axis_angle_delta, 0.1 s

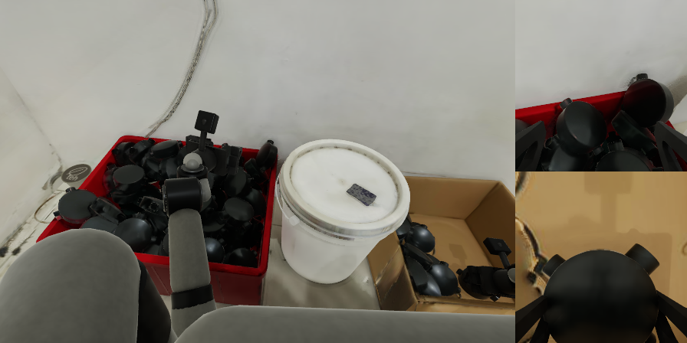R 376 -568 43, 35 -6 -93, -12 -99 2, 77. L 580 161 348, 89 -33 -31, -35 -94 1, 90. Base. Camera 66 62 772, 71 1 -70, 3 -100 1

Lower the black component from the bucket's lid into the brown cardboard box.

right position: 0.0 0.0 0.0; gripper: 9.0
left gripper: 9.0
base: 0.0 0.0 0.0
